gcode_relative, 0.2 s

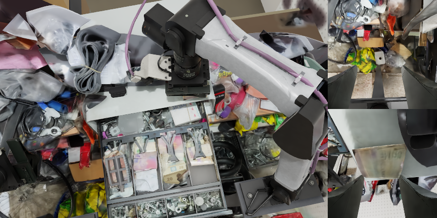R 282 -137 1324, 3 -2 -100, 98 -18 3, 54. L 174 310 1345, 74 -5 -67, -2 -100 5, 68. Camera 1 -9 1916, 37 -4 -93, -19 -98 -4

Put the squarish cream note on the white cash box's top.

T1 G91 G1 X-0.1 Y0.1 Z1.0 A0.0 B0.0 C0.0 S43.4
T2 G91 G1 X0.0 Y0.0 Z0.0 A0.0 B0.0 C0.0 S68.6
